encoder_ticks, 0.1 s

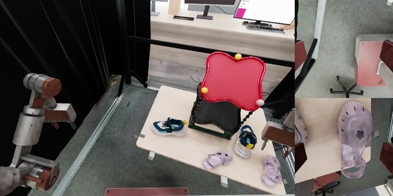R joints 123 -54 -78 -70 15 125 8, 362 -665 106, -27 -1 -96, -55 -82 16, 84. L joints -115 -87 105 -108 -11 133 -19, 465 423 198, -3 2 -100, -2 -100 -2, 84. Torso joints 0. Base. Camera 60 -2 830, 69 -1 -72, -1 -100 0
3451,1436,1163,1256,2217,3471,2134,84,736,1055,3245,821,1920,3560,1833,84,0,0,0,2048

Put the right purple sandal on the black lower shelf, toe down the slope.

3476,1443,1151,1334,2188,3448,2142,84,736,1055,3245,821,1920,3560,1833,84,0,0,0,2048
